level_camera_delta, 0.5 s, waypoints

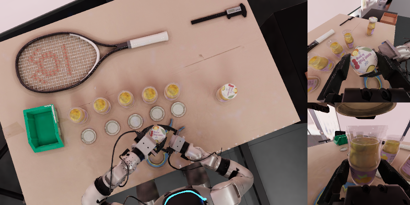R 11 1298 16, -89 9 45, 45 2 89, 61. L 18 1209 16, 63 42 65, 72 -1 -69, 58. Camera 1392, 0 99 10, 100 0 0

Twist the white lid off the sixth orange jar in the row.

R594502575502554500483 L516436523471525432486
